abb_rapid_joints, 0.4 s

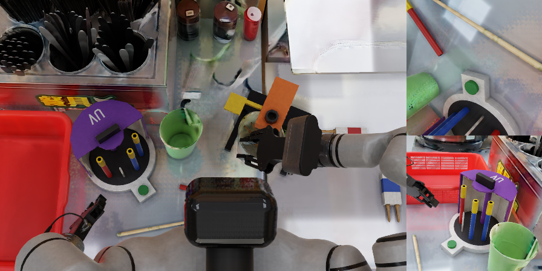R joints 12 83 -103 -128 -103 -66 144, 260 -48 205, 23 71 -67, 97 -21 12, 25. L joints 62 -87 117 124 -70 -15 -187, 175 264 89, 70 -18 -69, -41 69 -60, 24. Camera -62 38 1220, 33 0 -95, -1 -100 0
T_ROB_R: MoveAbsJ [12.4,83.3,-102.7,-127.7,-102.6,-66.0,144.0], vmax, fine, tool0;
T_ROB_R: g_MoveTo 25.1;
T_ROB_L: MoveAbsJ [61.7,-87.2,116.7,124.4,-70.1,-14.9,-187.4], vmax, fine, tool0;
T_ROB_L: g_MoveTo 23.5;

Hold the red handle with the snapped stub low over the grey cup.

T_ROB_R: MoveAbsJ [26.6,89.0,-112.8,-127.8,-117.0,-76.5,164.6], vmax, fine, tool0;
T_ROB_R: g_MoveTo 26.1;
T_ROB_L: MoveAbsJ [58.3,-88.2,106.5,127.2,-66.8,-32.3,-207.2], vmax, fine, tool0;
T_ROB_L: g_MoveTo 24.3;
